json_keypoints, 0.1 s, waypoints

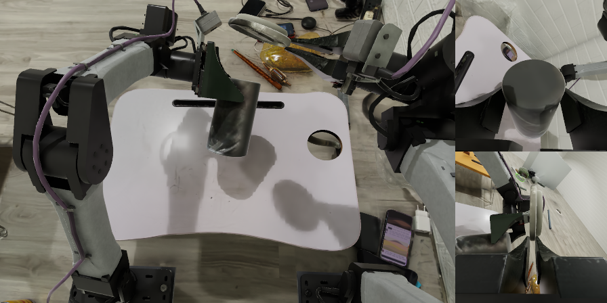R 338 -84 584, 33 94 9, 76 -32 57, 8. L 370 2 413, -11 -99 -10, -60 -2 80, 83. Camera 9 -9 956, 39 5 -92, 3 -100 -4
{"right": {"points": [298.7, -197.2, 573.9, 327.4, -79.8, 576.2, 348.9, -88.9, 592.4]}, "left": {"points": [382.5, 120.7, 425.0, 338.7, 1.2, 453.9, 400.5, 2.8, 372.0]}}

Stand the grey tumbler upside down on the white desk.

{"right": {"points": [294.7, -194.3, 573.8, 334.5, -80.7, 574.4, 337.8, -83.7, 593.9]}, "left": {"points": [377.6, 118.9, 432.8, 334.2, 3.2, 425.2, 394.6, -2.7, 416.5]}}
